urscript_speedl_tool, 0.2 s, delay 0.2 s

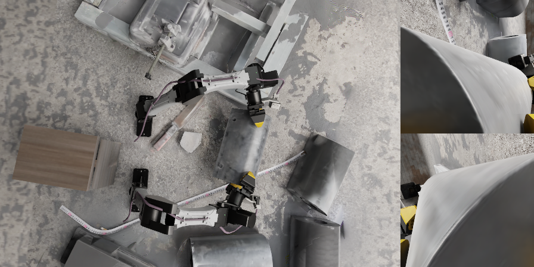R 187 1044 -80, 43 38 82, -31 91 -26, 87. L 246 1030 153, 23 40 -89, -11 -90 -43, 72. Camera 1188, 0 100 10, 100 0 0

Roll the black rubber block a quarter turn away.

speedl(in_tool([-0.024, -0.001, -0.005, 0.14, 0.24, -0.38]), a=5) # right
rq_move(21) # right
speedl(in_tool([-0.004, 0.001, 0.002, 0.00, 0.00, 0.00]), a=5) # left
rq_move(87) # left
